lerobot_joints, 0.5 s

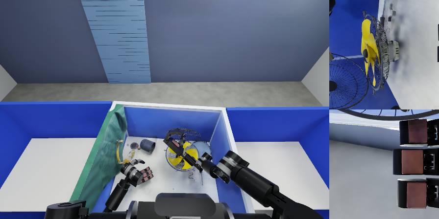R joints -35 115 46 24 1 -81 -108, 646 -61 405, 99 3 -10, 8 42 90, 10, tips -20 93 160, -35 106 136, -40 120 107, -37 139 83. L joints 69 106 -61 -84 3 102 -150, 469 211 149, 92 1 -40, 31 61 73, 82, tips -28 -95 160, -3 -182 188, -10 -205 163, -12 -221 132. Camera -48 48 1421, 66 1 -75, 1 -100 -1
{"right_j1.pos": -35.0, "right_j2.pos": 115.2, "right_j3.pos": 46.3, "right_j4.pos": 24.4, "right_j5.pos": 1.3, "right_j6.pos": -81.2, "right_j7.pos": -108.0, "right_grip.pos": 9, "right_thumb_x.pos": -19.6, "right_thumb_y.pos": 93.2, "right_thumb_z.pos": 160.0, "right_index_x.pos": -34.8, "right_index_y.pos": 106.2, "right_index_z.pos": 136.4, "right_middle_x.pos": -40.4, "right_middle_y.pos": 119.7, "right_middle_z.pos": 107.4, "right_ring_x.pos": -36.5, "right_ring_y.pos": 139.0, "right_ring_z.pos": 83.0, "left_j1.pos": 68.6, "left_j2.pos": 105.6, "left_j3.pos": -60.7, "left_j4.pos": -83.8, "left_j5.pos": 2.9, "left_j6.pos": 102.1, "left_j7.pos": -150.4, "left_grip.pos": 67, "left_thumb_x.pos": -28.1, "left_thumb_y.pos": -95.5, "left_thumb_z.pos": 159.6, "left_index_x.pos": -3.4, "left_index_y.pos": -181.6, "left_index_z.pos": 188.1, "left_middle_x.pos": -10.3, "left_middle_y.pos": -204.6, "left_middle_z.pos": 163.1, "left_ring_x.pos": -12.3, "left_ring_y.pos": -220.9, "left_ring_z.pos": 132.5}

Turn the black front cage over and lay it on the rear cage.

{"right_j1.pos": -36.6, "right_j2.pos": 118.1, "right_j3.pos": 50.8, "right_j4.pos": 30.9, "right_j5.pos": 4.9, "right_j6.pos": -88.1, "right_j7.pos": -111.1, "right_grip.pos": 8, "right_thumb_x.pos": -19.4, "right_thumb_y.pos": 92.9, "right_thumb_z.pos": 160.7, "right_index_x.pos": -34.5, "right_index_y.pos": 106.4, "right_index_z.pos": 136.6, "right_middle_x.pos": -40.5, "right_middle_y.pos": 119.8, "right_middle_z.pos": 107.6, "right_ring_x.pos": -36.6, "right_ring_y.pos": 139.1, "right_ring_z.pos": 83.1, "left_j1.pos": 68.6, "left_j2.pos": 105.6, "left_j3.pos": -60.7, "left_j4.pos": -83.8, "left_j5.pos": 2.9, "left_j6.pos": 102.1, "left_j7.pos": -150.4, "left_grip.pos": 66, "left_thumb_x.pos": -28.0, "left_thumb_y.pos": -95.5, "left_thumb_z.pos": 159.7, "left_index_x.pos": -3.1, "left_index_y.pos": -181.9, "left_index_z.pos": 188.2, "left_middle_x.pos": -9.8, "left_middle_y.pos": -204.9, "left_middle_z.pos": 163.3, "left_ring_x.pos": -12.3, "left_ring_y.pos": -220.9, "left_ring_z.pos": 132.5}
